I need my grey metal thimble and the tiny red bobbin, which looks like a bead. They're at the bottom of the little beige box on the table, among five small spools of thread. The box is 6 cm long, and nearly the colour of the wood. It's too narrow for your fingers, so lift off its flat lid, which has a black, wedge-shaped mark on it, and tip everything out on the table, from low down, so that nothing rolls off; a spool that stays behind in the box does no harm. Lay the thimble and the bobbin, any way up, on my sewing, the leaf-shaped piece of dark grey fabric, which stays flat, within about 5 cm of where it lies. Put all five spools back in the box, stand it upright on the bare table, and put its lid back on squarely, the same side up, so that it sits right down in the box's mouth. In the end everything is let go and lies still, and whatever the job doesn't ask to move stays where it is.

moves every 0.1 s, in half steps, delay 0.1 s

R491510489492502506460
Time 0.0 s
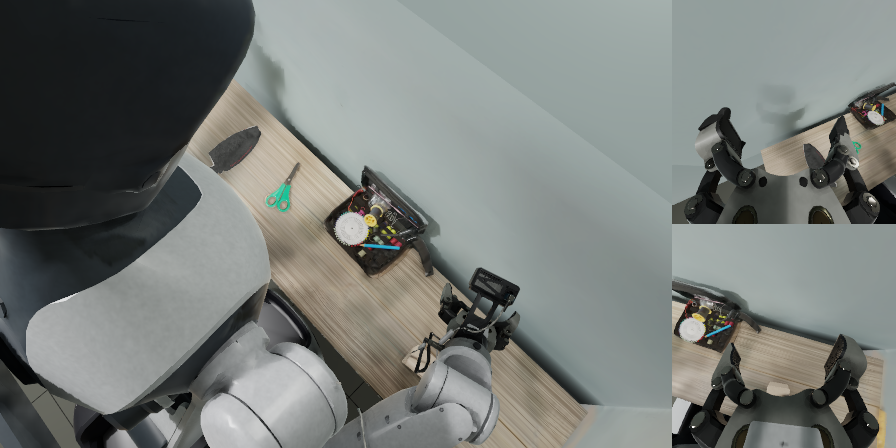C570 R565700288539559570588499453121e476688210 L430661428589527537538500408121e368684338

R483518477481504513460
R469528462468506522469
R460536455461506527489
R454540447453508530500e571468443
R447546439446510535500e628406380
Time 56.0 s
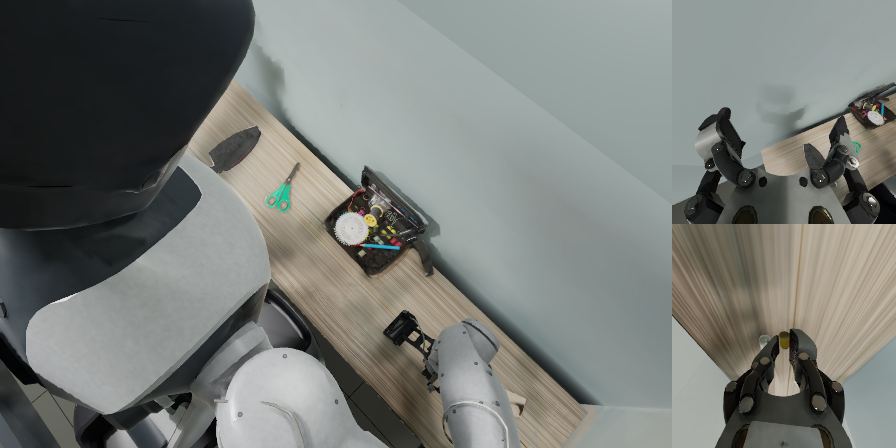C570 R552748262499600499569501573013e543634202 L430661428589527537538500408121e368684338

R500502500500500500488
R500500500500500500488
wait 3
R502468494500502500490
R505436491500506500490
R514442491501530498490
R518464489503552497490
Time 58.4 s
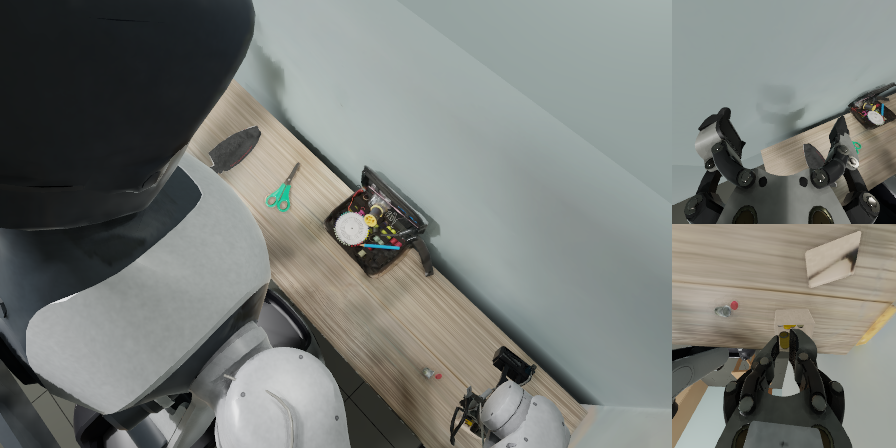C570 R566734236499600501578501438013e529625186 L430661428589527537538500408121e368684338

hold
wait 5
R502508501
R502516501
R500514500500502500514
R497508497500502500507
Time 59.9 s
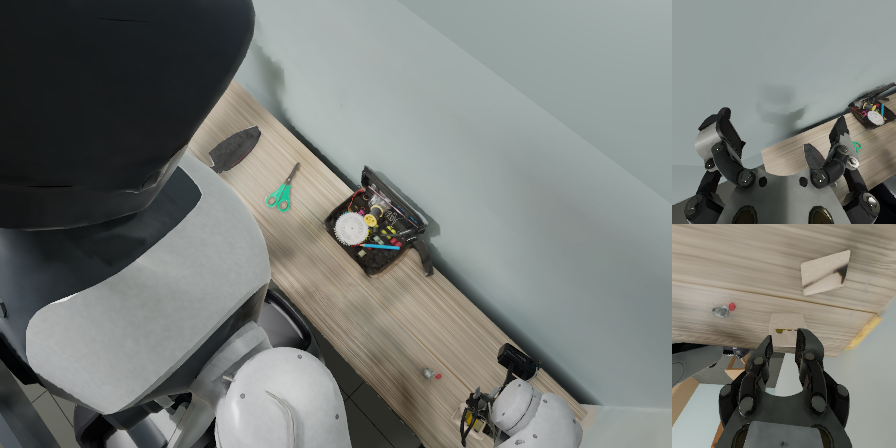C570 R574734238499600501584501446051e532626189 L430661428589527537538500408121e368684338

R553516515500484500527
R549516514500482500516
R545516512501484498506
R533512510501488498500
R526512507
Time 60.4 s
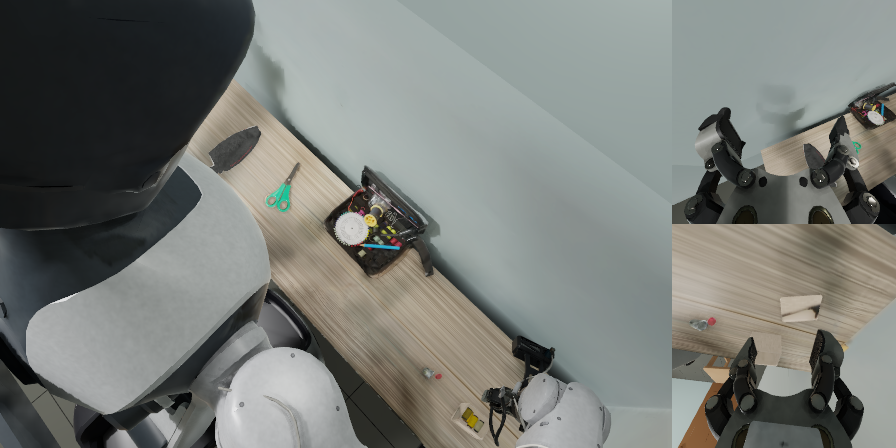C570 R585738241499600501591501459078e538631196 L430661428589527537538500408121e368684338

R522512506
R516512503
R511512502500498500500
R510512501
R508510499
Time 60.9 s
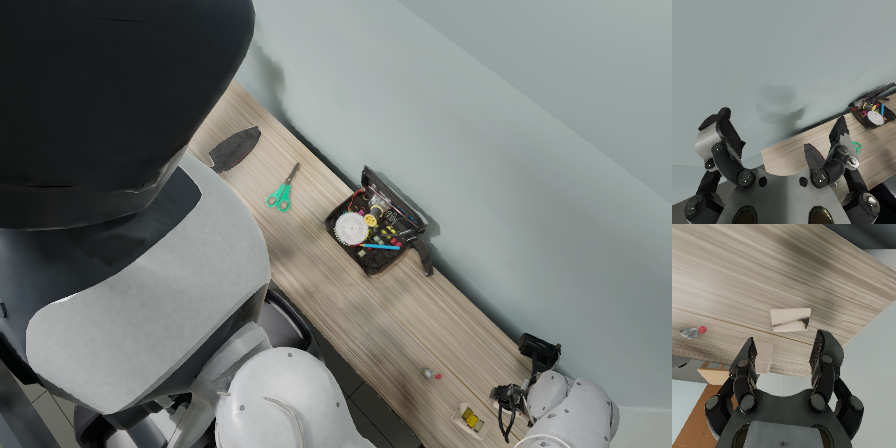C570 R589740242500600501592501460078e541632199 L430661428589527537538500408121e368684338

R508510499
R508510499499498502500
R506506500
R501504498
hold
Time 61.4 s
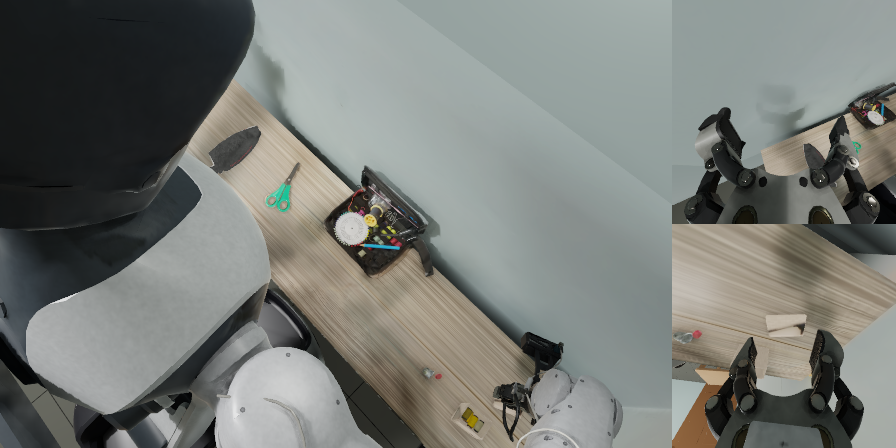C570 R590741242499600501592501461078e542633201 L430661428589527537538500408121e368684338

hold
hold
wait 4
R500506500
R500510500
R500512500
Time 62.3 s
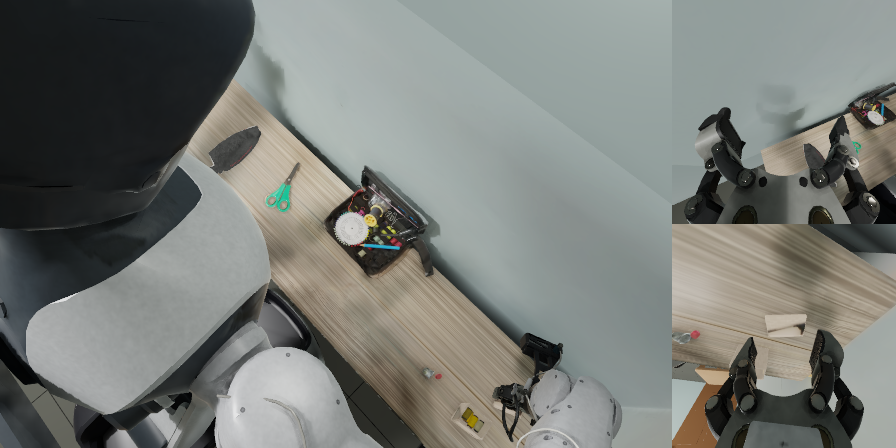C570 R590742242499600501592501461078e542634201 L430661428589527537538500408121e368684338

R500512500
R500514500500502500500
R500514500
R500514500
R500512500
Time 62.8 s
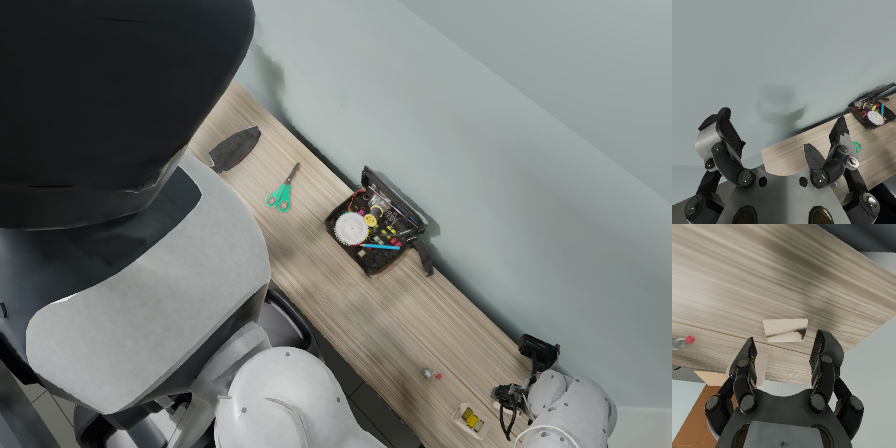C570 R590746242499600501592501460078e543635202 L430661428589527537538500408121e368684338

R499512502
R499512502
R500510500500500500474
R500506500500500500474
R500502500501502498484
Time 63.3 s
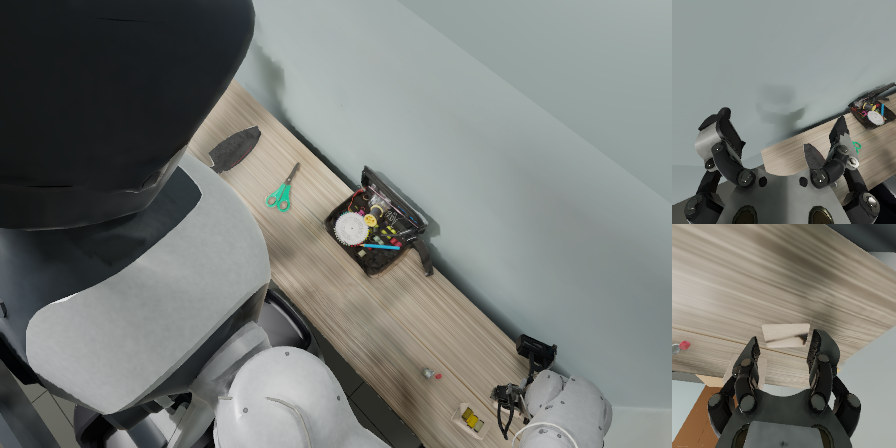C570 R590748242499600501592501460061e543636203 L430661428589527537538500408121e368684338

R500502500501500498492
R499502502500500500492
R498500499500500500492
R498500499
R497470500
R499440502
